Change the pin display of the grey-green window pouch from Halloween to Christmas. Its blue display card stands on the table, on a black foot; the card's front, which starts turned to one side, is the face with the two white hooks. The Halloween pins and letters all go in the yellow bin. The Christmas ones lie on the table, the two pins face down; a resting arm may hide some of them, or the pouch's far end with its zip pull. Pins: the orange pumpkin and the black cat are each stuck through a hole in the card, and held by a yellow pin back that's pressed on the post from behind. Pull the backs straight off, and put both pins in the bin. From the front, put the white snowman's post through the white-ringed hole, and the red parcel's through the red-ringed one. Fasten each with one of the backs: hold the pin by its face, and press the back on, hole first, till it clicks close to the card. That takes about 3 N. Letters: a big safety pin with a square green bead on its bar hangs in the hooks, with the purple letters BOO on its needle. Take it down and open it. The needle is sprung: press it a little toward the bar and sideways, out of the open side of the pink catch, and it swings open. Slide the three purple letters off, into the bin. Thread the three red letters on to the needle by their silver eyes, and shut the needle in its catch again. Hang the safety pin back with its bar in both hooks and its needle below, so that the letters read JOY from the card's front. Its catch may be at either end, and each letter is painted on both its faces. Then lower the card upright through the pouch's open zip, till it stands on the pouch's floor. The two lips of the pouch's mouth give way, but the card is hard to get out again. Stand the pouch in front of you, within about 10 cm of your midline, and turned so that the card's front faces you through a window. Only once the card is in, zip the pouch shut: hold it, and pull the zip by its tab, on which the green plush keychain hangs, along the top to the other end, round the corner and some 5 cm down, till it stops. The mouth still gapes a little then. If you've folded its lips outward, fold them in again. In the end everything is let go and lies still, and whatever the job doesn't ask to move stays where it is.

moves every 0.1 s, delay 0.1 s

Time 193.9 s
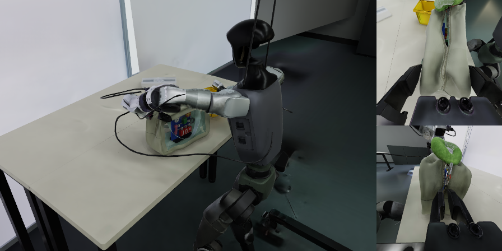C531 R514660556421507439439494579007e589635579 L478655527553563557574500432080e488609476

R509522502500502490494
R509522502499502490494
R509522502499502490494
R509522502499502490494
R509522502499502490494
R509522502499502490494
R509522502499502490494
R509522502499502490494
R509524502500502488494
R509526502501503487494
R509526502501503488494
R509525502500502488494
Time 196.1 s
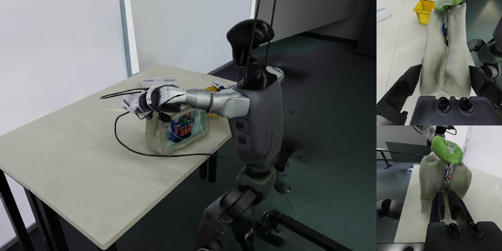C531 R514660557421509440439492579007e589635579 L478655527552563557574500433080e488608476

R503508501500501496494 L500500500
R503508501500501496494
R502510503499498495494 L502500498500497500490
R501511505499495495494 L503500497500494500490
R499511509499492495494 L506500496500490500490
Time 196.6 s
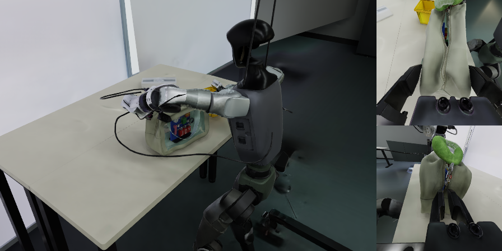C531 R513660557422509438437490577007e588635579 L478655526551563558575500434080e488608475

R499511511499491494494 L508500497500489500490
R501511509498495494494 L507501498500493500490
R502511508498496494494 L506501499500493500490
R501511509498496494494 L505501499500493500490
R500511508498495494494 L505501499500493500490
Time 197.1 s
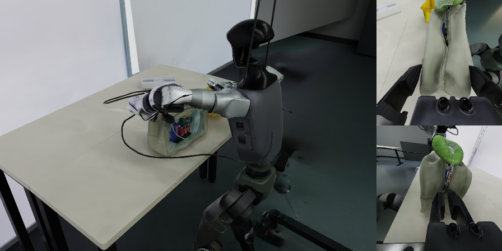C531 R511660559431510428427489568007e581638580 L480654524543564564583500445080e491604468

R501511509498497494494 L505501500500495500490e504502488
R502510507499497494494 L504500500500496500490e504502489
R503508505499500495494 L503499502
R504506504498502496494 L502499503
R504506503498503497494 L501499503
